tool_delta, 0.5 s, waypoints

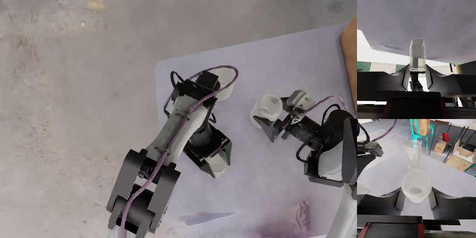R 222 1023 327, -74 17 65, 66 0 75, 61. L 95 1011 179, 27 89 -36, 78 2 63, 43. Camera 1821, 0 96 28, 100 0 0

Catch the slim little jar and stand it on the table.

R498498500501499503481 L495500497500498499486
